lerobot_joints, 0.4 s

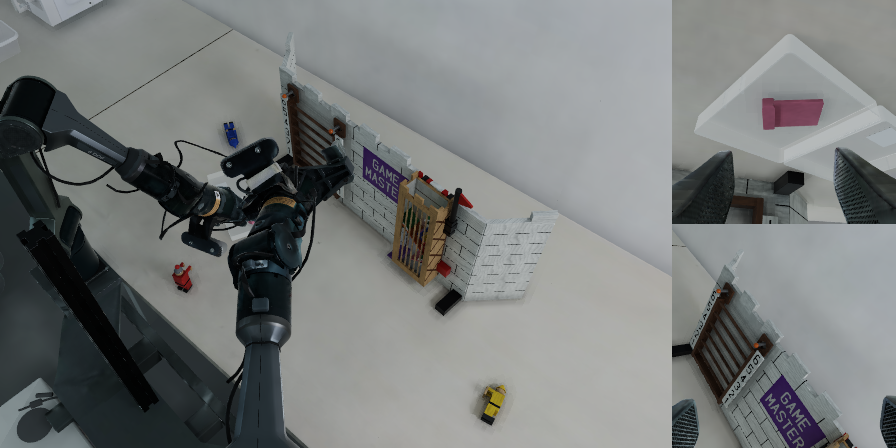R joints 48 65 -60 -30 24 0, 278 -62 377, 78 54 -32, 62 -58 53, 100. L joints -46 95 -39 58 36 67, 289 170 67, 55 17 -82, -35 94 -4, 56. Camera -108 -512 1010, 43 43 -79, 70 -71 -1
{"right_j1.pos": 48.3, "right_j2.pos": 65.3, "right_j3.pos": -60.0, "right_j4.pos": -30.1, "right_j5.pos": 23.9, "right_j6.pos": -0.3, "right_grip.pos": 100, "left_j1.pos": -45.8, "left_j2.pos": 94.7, "left_j3.pos": -39.3, "left_j4.pos": 57.9, "left_j5.pos": 36.3, "left_j6.pos": 67.5, "left_grip.pos": 56}

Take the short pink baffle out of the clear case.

{"right_j1.pos": 48.3, "right_j2.pos": 65.3, "right_j3.pos": -60.0, "right_j4.pos": -30.1, "right_j5.pos": 23.9, "right_j6.pos": -0.3, "right_grip.pos": 100, "left_j1.pos": -46.3, "left_j2.pos": 94.8, "left_j3.pos": -39.0, "left_j4.pos": 57.4, "left_j5.pos": 38.0, "left_j6.pos": 68.6, "left_grip.pos": 57}
